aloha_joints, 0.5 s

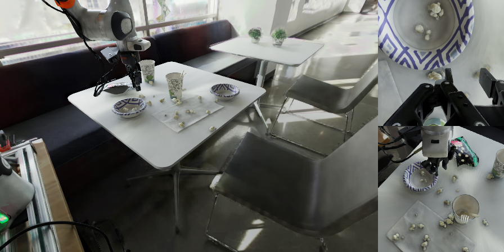R joints 6 26 22 -119 -16 143 47, 527 277 86, 3 0 -100, 14 99 1, 42. Camera 189 -521 463, 51 63 -59, 77 -63 -1
[0.110, 0.457, 0.380, -2.071, -0.281, 2.503, 0.812, 0.48]

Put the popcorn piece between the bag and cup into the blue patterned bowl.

[0.187, 0.717, 0.362, -1.764, -0.348, 2.408, 0.742, 0.47]
